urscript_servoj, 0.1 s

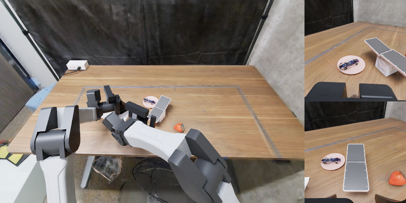R joints 51 136 107 -37 70 63, 429 55 78, 82 -47 -31, -49 -87 1, 73. L joints 7 137 87 19 67 27, 547 163 37, 44 -87 -20, -89 -45 3, 0. Camera 37 18 637, 68 2 -73, 2 -100 -2
servoj([0.8981, 2.3697, 1.8744, -0.6458, 1.2218, 1.1033]) # right
rq_move(2) # right
servoj([0.1137, 2.3883, 1.5226, 0.3236, 1.1664, 0.4773]) # left
rq_move(255) # left

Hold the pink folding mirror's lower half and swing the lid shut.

servoj([0.8777, 2.3710, 1.8452, -0.5670, 1.2118, 1.0511]) # right
rq_move(0) # right
